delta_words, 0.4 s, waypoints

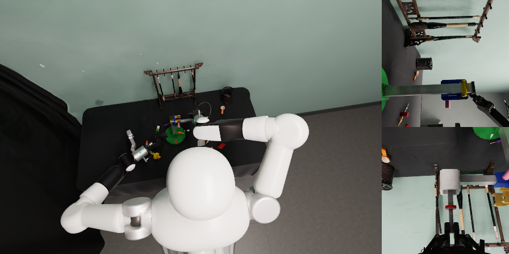R 4 985 563, -14 69 71, -99 -4 -16, 6. L -171 1072 460, 78 1 63, 2 -100 0, 21. Camera 1267, -2 90 43, 100 2 0

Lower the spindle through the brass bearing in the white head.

R right 1 down 7 tipaway 0 close 6 L right 0 open 1
